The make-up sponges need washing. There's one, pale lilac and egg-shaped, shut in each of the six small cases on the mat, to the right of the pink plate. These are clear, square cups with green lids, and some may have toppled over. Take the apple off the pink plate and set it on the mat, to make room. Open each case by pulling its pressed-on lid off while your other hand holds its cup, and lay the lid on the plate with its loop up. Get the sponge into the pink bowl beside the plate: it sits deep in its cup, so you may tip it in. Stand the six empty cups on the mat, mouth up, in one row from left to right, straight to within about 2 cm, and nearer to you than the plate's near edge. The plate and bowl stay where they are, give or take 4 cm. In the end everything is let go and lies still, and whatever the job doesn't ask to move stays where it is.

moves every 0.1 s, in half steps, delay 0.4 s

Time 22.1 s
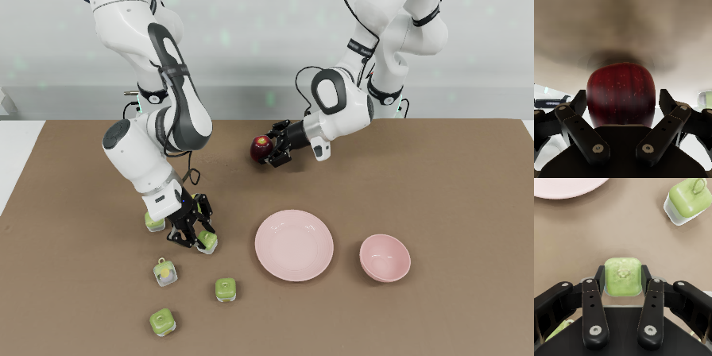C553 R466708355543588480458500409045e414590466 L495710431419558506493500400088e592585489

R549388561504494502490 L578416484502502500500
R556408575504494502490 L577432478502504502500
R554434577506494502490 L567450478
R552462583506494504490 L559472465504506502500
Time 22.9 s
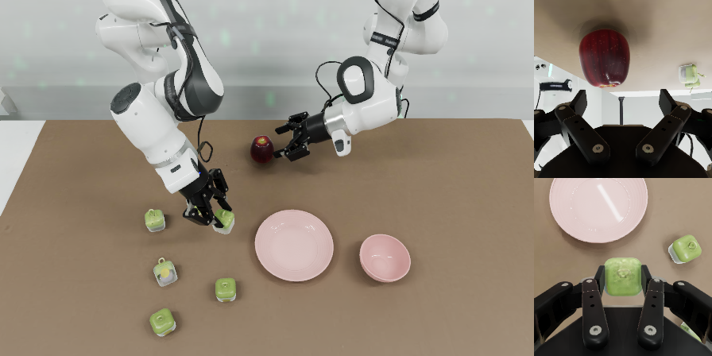C553 R479686360546587481464499407045e415585476 L506693423416554507490498400088e598581500

R550482593502494506490 L534510415508510508500
R526484573502498506490 L522516437506508506500
R528486569500498506490 L522518433506510506500
R532486567500498506490 L524516431504510508500
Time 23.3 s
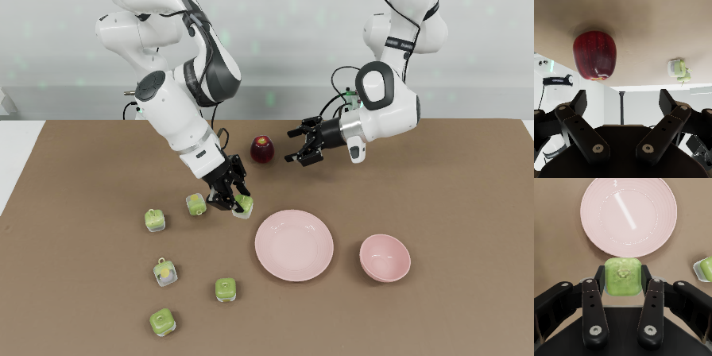C553 R490685370547587486470500405045e417584480 L513689416414551510488498401088e600581497

R542488573500496506490 L530510425504512510500
R556490569498496506490 L530510421502512510500
R561490559 L524512425502512510500
R555492547498500504490 L514514434502510508500
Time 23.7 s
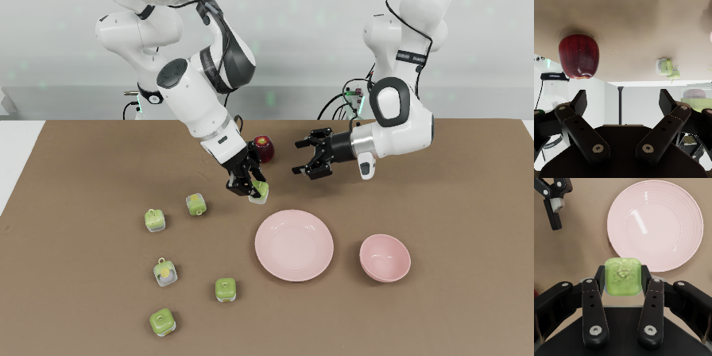C553 R499683379547587488474501403045e418583484 L518689407413547512486500401088e601584488

R533496533 L507514454502510506500
R526500519 L501512466502508504500
R522502507 L499510476502508502500
R526504501 L500508480502508502500
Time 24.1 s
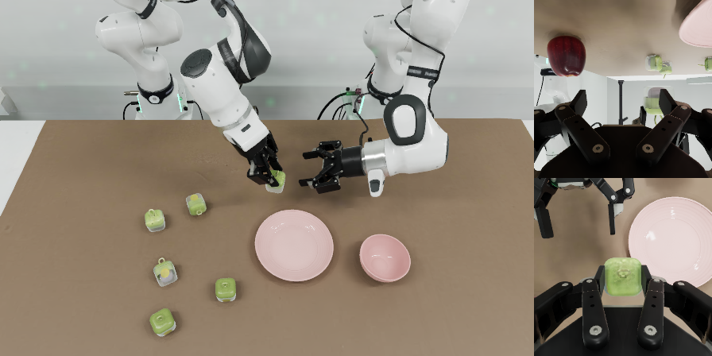C553 R510682387547588490478501402045e419583485 L522688397411543515483500401088e603587479

R530506497 L500508484502506502500
R530506495502502504490 L502508484502506502500
R526506493 L504510486
R522504493 L502510490
